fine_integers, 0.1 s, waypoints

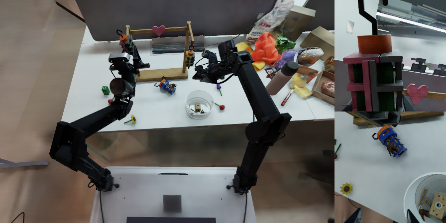R 430 -116 228, 28 58 -77, 15 -82 -56, 43. L 465 174 374, 92 -2 40, -12 -97 22, 38. Camera -95 13 865, 48 2 -87, 1 -100 -1
43015,-11635,22848,-24914,-807,-4220,4317,46470,17377,37367,16021,1743,24342,3774

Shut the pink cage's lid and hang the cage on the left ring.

42974,-11621,22887,-24931,-852,-4190,4414,46623,19108,38061,15857,2593,24958,0
